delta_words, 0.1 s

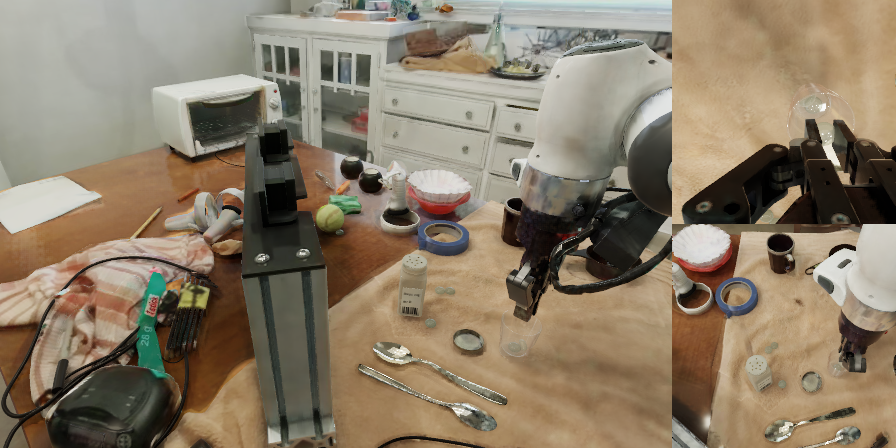R 265 399 439, 0 100 0, -74 0 -67, 17. Camera 491, -1 51 86, 100 1 0

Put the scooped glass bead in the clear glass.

R left 1 down 15 away 1 tipaway 0 close 17
